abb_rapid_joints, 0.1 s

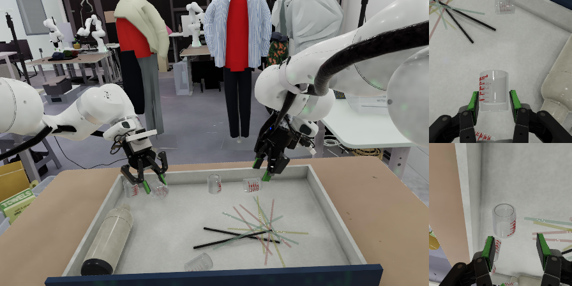R joints 31 25 -17 -98 34 122 68, 631 -151 85, -2 38 -92, -94 -32 -12, 55. L joints 11 48 -31 -68 -14 83 128, 577 159 88, -58 -43 -69, -60 80 -1, 41. Camera -97 -48 556, 89 4 -45, 1 -100 -7
T_ROB_R: MoveAbsJ [31.2,24.7,-17.2,-98.3,34.1,122.0,68.5], vmax, fine, tool0;
T_ROB_R: g_MoveTo 55.2;
T_ROB_L: MoveAbsJ [10.9,48.1,-31.2,-68.3,-13.9,83.3,127.6], vmax, fine, tool0;
T_ROB_L: g_MoveTo 41.1;

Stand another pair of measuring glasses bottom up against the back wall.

T_ROB_R: MoveAbsJ [29.4,25.2,-15.9,-98.8,39.3,123.1,66.4], vmax, fine, tool0;
T_ROB_R: g_MoveTo 55.4;
T_ROB_L: g_MoveTo 1.2;
